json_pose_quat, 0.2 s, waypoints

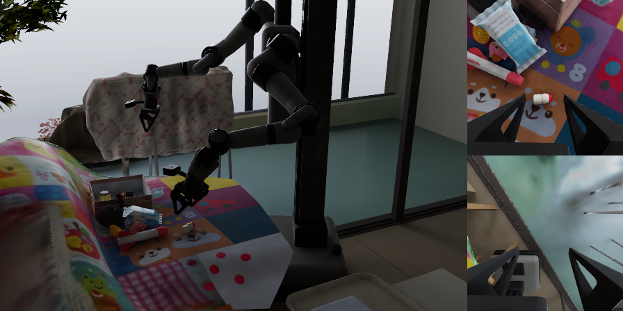R 596 -295 119, 14 0 -99, 0 -100 0, 89. L 345 438 77, 33 -21 -92, -52 -85 0, 67. Base. Camera 123 1990 822, 4 -94 -34, -100 -4 0
{"right": {"position": [0.596, -0.295, 0.119], "rotation": [0.002, 0.998, -0.001, 0.071], "gripper": 0.089}, "left": {"position": [0.345, 0.438, 0.077], "rotation": [0.055, 0.943, -0.265, 0.192], "gripper": 0.067}, "base": [0.000, 0.000, 0.000]}

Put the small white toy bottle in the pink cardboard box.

{"left": {"position": [0.340, 0.440, 0.074], "rotation": [0.054, 0.943, -0.268, 0.189], "gripper": 0.068}}
